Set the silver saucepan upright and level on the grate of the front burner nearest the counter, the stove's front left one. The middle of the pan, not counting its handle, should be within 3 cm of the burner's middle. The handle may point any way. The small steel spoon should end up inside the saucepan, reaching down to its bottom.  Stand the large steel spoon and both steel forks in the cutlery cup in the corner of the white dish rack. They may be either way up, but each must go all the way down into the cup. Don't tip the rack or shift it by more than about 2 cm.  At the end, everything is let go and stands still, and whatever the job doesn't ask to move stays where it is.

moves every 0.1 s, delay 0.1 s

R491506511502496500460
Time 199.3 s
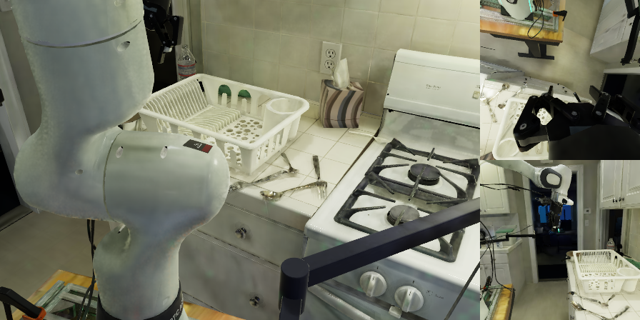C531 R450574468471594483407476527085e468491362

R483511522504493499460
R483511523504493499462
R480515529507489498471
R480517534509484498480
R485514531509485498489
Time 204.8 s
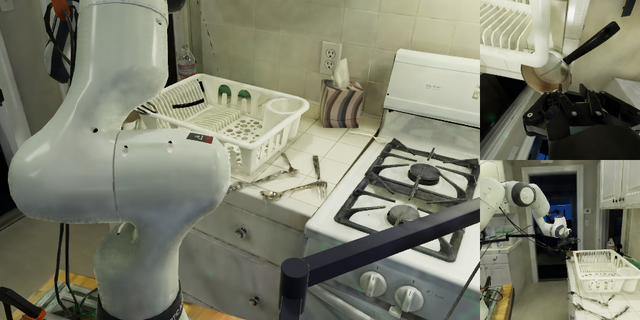C531 R401636532477592531457519412044e458524419

hold
R499509502500501500500
R498517504500502500500
R496522505500503501500
R496519505500503501500
R496517504499503501500
R497514504499503501500
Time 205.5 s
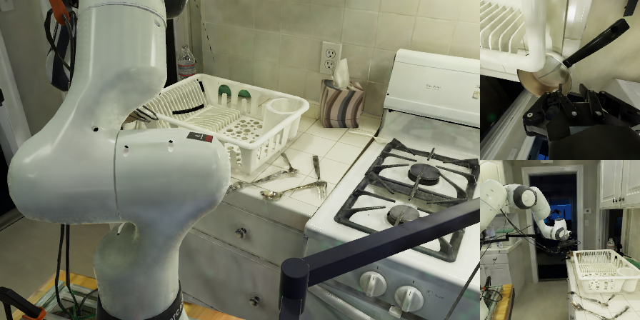C531 R400641532478592531457519412044e457526421

R498511504500503501500
R498510504500503501500
R498510503500503501500
R498510502499503501500
R498510502499503501500
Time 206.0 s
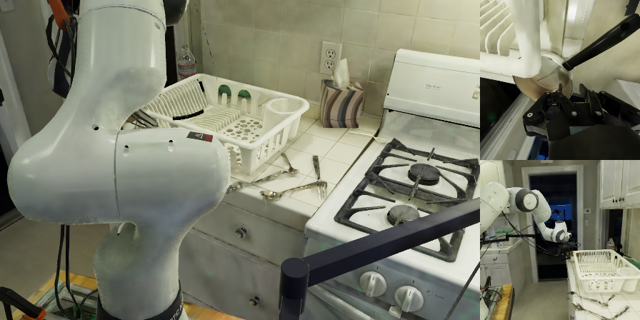C531 R400646533478592531457519412044e457529423

R498508502500503501500
R499505502500503501500
R499502501500503501500
R499500501499503500500
R499499501499503500500
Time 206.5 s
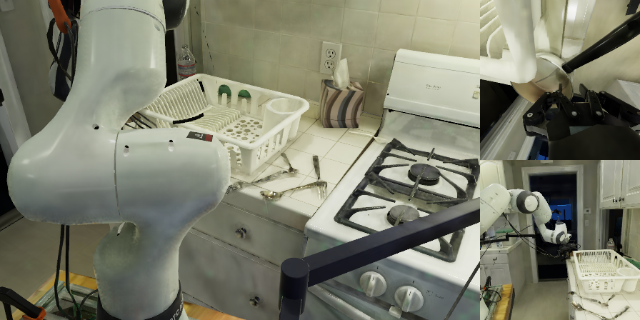C531 R400648533477592531457519412044e456531423

R499500500499503500500
R500501499499503500500
hold
hold
hold
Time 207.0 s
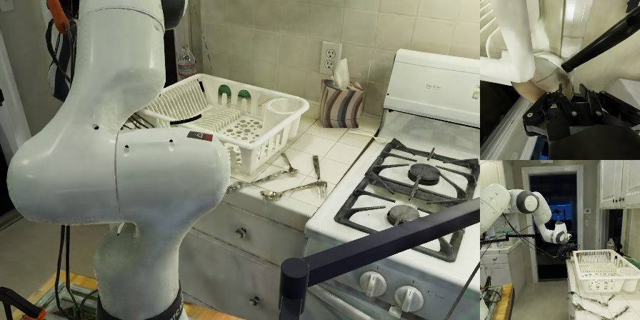C531 R399648534478592532454519413044e456531423

hold
hold
hold
R500500499500500500460
R500500499500500500460
R500500499500500500460
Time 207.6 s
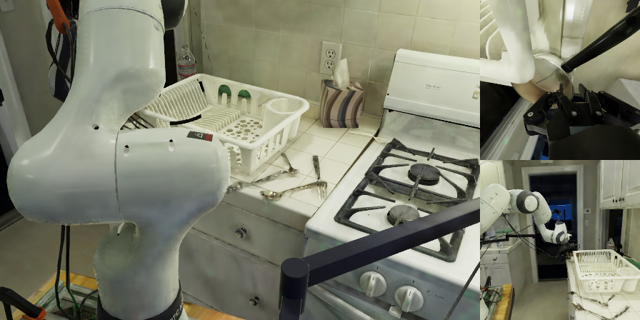C531 R400648534478592532454519413032e456531423

R500500499500500500469
R500500499500500500477
R500500499500500500486
R500499500500500500493
R500499500500500500493
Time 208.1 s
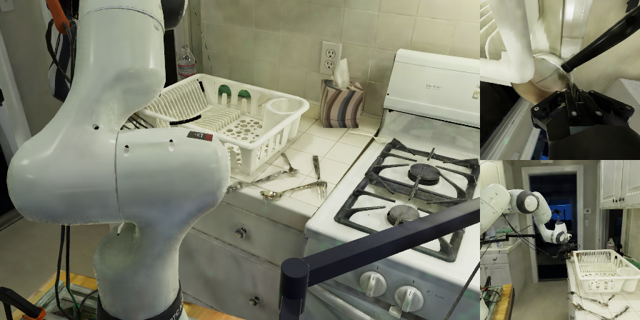C531 R399648534478592531454519413008e455531423

R500499500500500500493
R500499500
R500499500
R500499500
R500499500
R491496506
R483492513
R476484517500499500493
R472477522
R478458519500496501493
R486441515501495501493
R498428508500493501493
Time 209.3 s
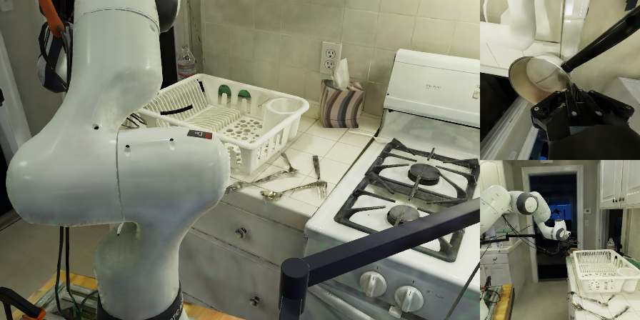C531 R392642537478593531455518412008e453531423

R509419500500492501493
R524419490500491501493
R535423482500491501493
R547435472499491501493
R555445464499491501493
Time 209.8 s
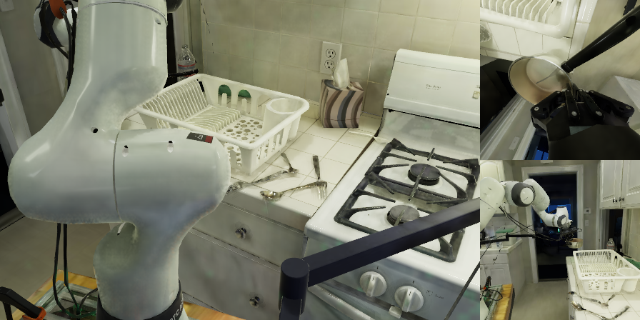C531 R399613539476592530461520410008e460520416

R554459461499492501493
R550469461499493501493
R545475462500493501493
R530482469500494501493
R529484470500495500493
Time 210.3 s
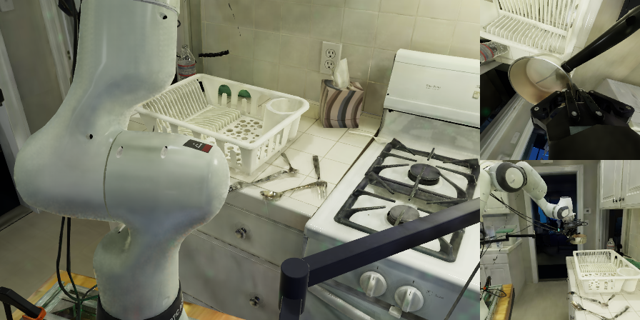C531 R418603531474593528466518408008e468508405

R531485471500495501493
R536484470501495501493
R530485475501495501493
R533485474501496500493
R533486473501496501493
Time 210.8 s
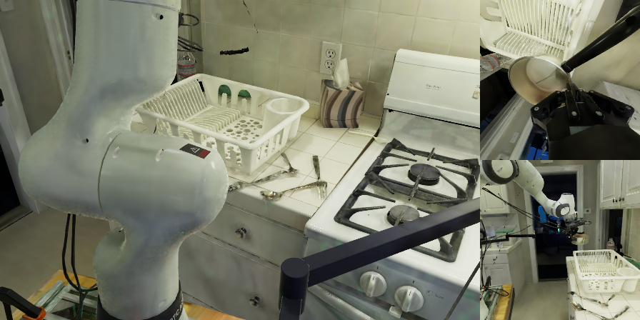C531 R430600525474593527468518407008e471503398

R537486471501495501493
R530488475502496501493
R532489475502496500493
R532490474502496501493
R536490472502496501493
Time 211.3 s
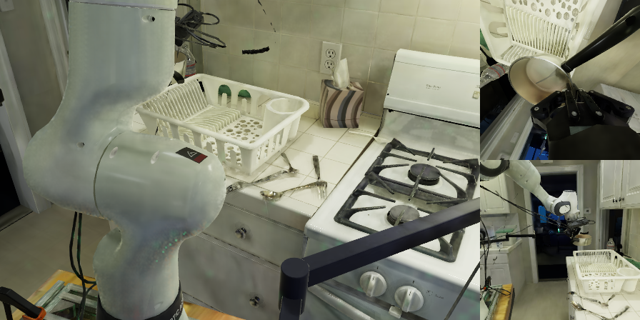C531 R444599518473593526469517406008e473499390

R529490477502497501493
R531491476502497500493
R533492475502497500493
R538493473502497500493
R531493478
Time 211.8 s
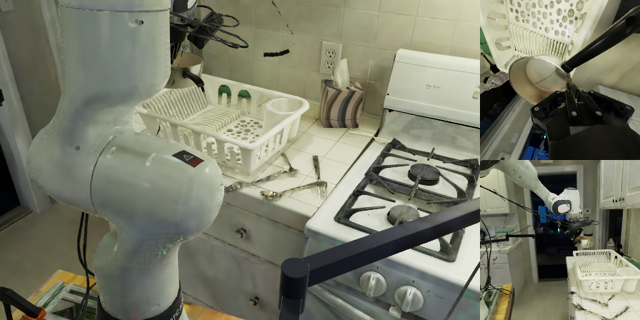C531 R457599511473593525470517406008e473496384

R533494478
R534494477
R538495475502498501493
R531494479
R532495478
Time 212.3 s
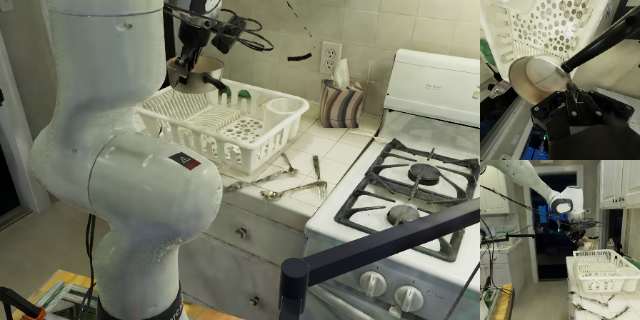C531 R471600504473593525470516406008e474494379

R532496477503499501493
R536497475
R529496479
R530496479502499500493
R531496478
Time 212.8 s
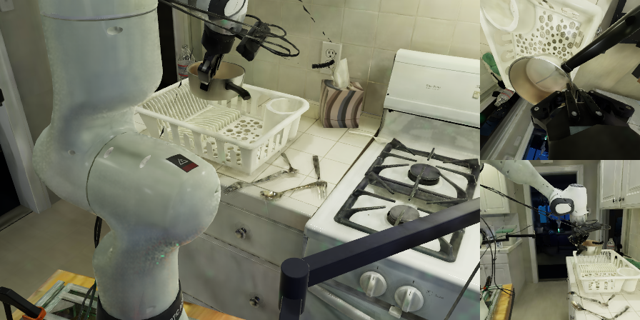C531 R484601498473593525468516407008e474493375

R535497476503499501493
R528496480503499501493
R530497479503500501493
R531498479503500501493
R535499477503500501493
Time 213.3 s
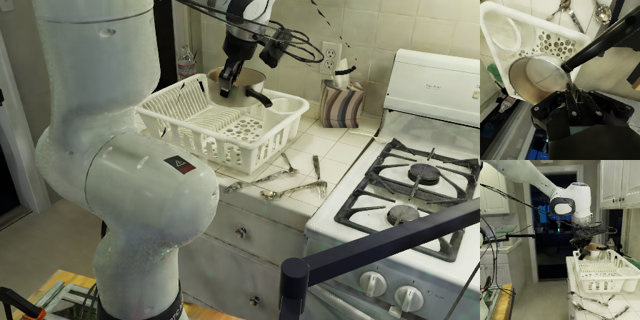C531 R497603491474593525466516407008e475493373

R528498481503499501493
R529499480503500501493
R530499480504500500493
R534500478504501500493
R526498482504500500493
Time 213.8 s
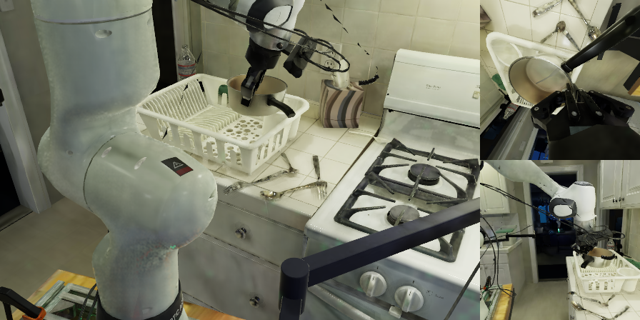C531 R509606484475593526464516408008e477493372

R528499481504500501493
R529500480504501501493
R534502478503501501493
R527501482503501501493
R528502482503501501493
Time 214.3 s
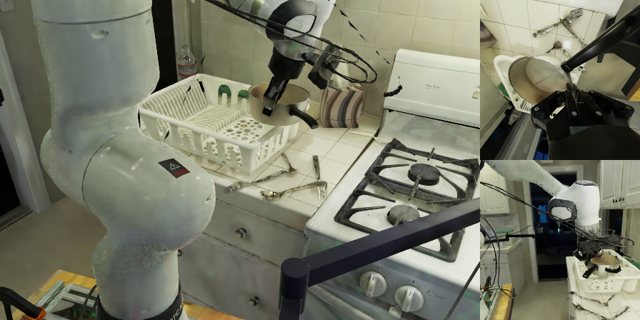C531 R521609477476593527460516410008e479493371

R530504483504501501493
R534506481504501501493
R527505485504501501493
R529506484503501501493
R530507484503502501493
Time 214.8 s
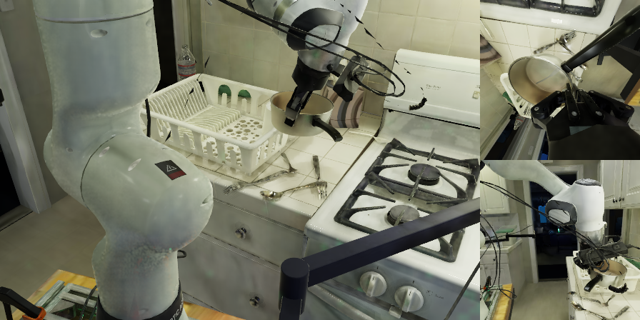C531 R534612468477593528456516412008e482493371

R535508482503502500493
R528506487504501500493
R531507486504502500493
R533507486504502500493
R538509484504503500493
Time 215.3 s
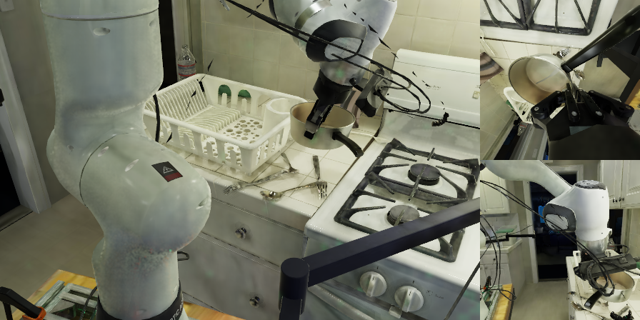C531 R545616460478593528452515414008e485494371

R532506490504502500493
R534508489505503499493
R535509489505503499493
R540510486505504499493
R534508490504503498493
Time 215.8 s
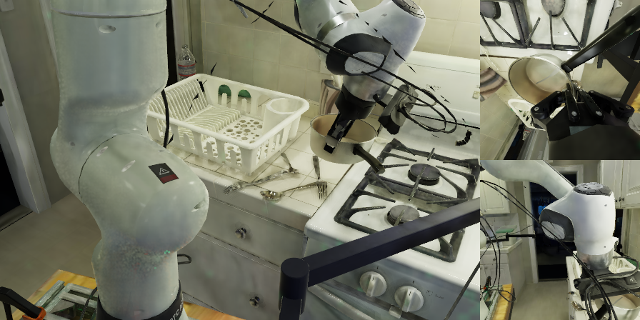C531 R556620452479593530447514417008e489495372

R536509489504504498493
R537511487504504498493
R541513484504505498493
R535511488505504498493
R535512486505504497493
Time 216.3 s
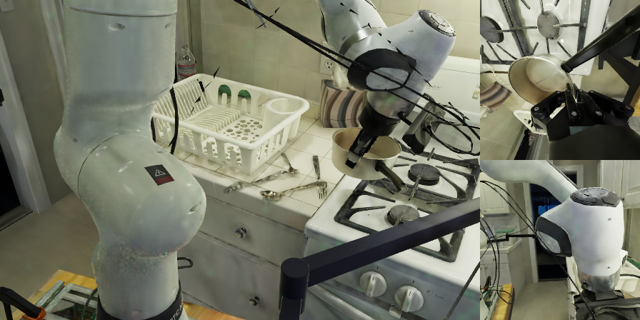C531 R565625444480593530442514420008e494497373

R536513485504505497493
R539515481504506497493
R533512486504504497493
R532514484504504497493
R529514484504504497493
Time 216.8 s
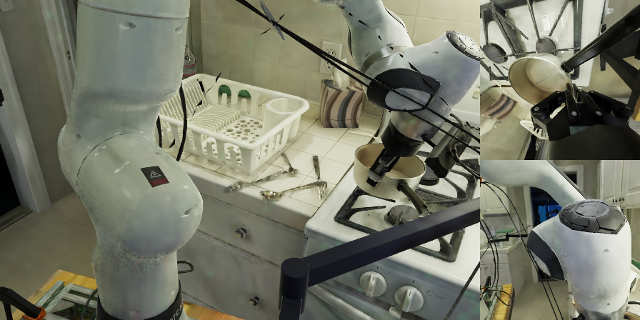C531 R576631435483593532435514425008e500500374

R528513484504504497493
R526512485504503497493
R523508490504502497493
R518509495504501497493
R515509499504500496493
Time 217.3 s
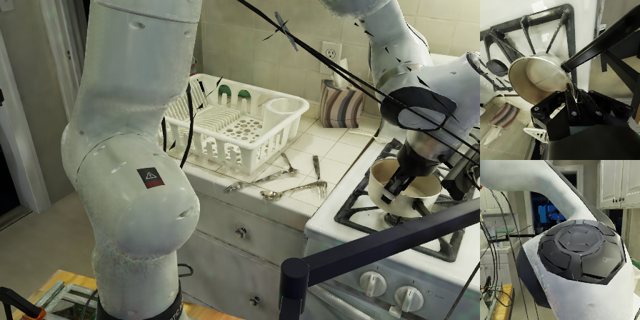C531 R581636428484593533432514428008e504502375

R512510501504500496493
R511509502503499496493
R511509502503499497493
R511508502503499497493
R512508502504499497493
